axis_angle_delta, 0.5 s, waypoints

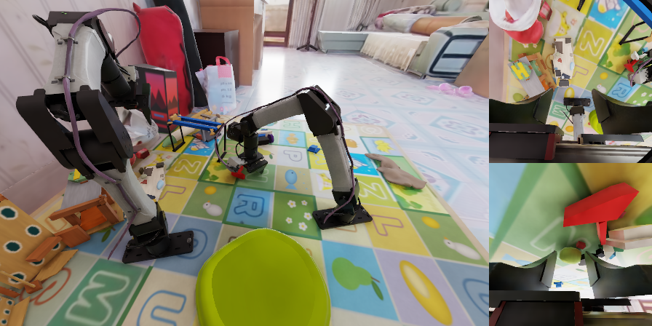R 294 -61 19, 0 -1 -100, 87 49 0, 61. L 270 356 300, 45 2 -89, 3 -100 -1, 87. Camera -300 100 550, 76 -14 -63, -17 -98 0

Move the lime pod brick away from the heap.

right position: 0.0 0.0 0.0; rotation: -0.01 0.22 -0.98 0.9; gripper: 4.5
left position: 0.0 0.0 0.0
